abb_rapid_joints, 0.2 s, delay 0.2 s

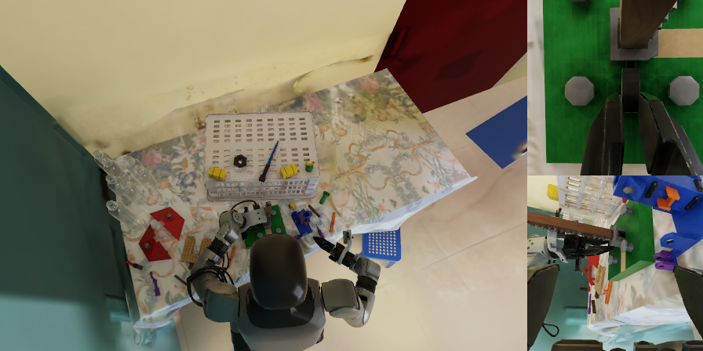R joints -3 -19 -27 8 39 65 68, 201 -159 93, 61 77 -18, 6 -28 -96, 82. L joints -42 31 -35 5 14 42 -63, 281 55 45, 10 -47 -88, -99 -17 -2, 11. Camera -43 47 1163, 43 -3 -90, -6 -100 0
T_ROB_R: MoveAbsJ [-3.3,-19.3,-27.2,8.2,39.2,64.7,68.1], vmax, fine, tool0;
T_ROB_R: g_MoveTo 81.8;
T_ROB_L: MoveAbsJ [-42.3,30.7,-34.7,4.8,14.4,41.9,-63.3], vmax, fine, tool0;
T_ROB_L: g_MoveTo 11.1;

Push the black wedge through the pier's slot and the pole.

T_ROB_L: MoveAbsJ [-43.2,29.2,-33.6,6.2,12.6,41.2,-64.0], vmax, fine, tool0;
T_ROB_L: g_MoveTo 0.0;
